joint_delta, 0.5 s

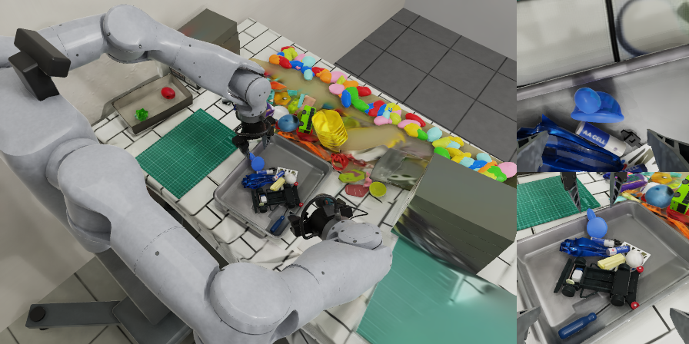R joints -14 0 -17 -83 58 -15 59, 357 -353 188, 34 72 -60, 91 -43 -1, 78. L joints 5 -98 38 -47 125 -31 50, 458 -94 73, -4 -12 -99, 99 -13 -2, 62. Camera -79 -604 1050, 41 39 -82, 69 -73 0

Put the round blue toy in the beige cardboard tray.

L563469521572519539490501
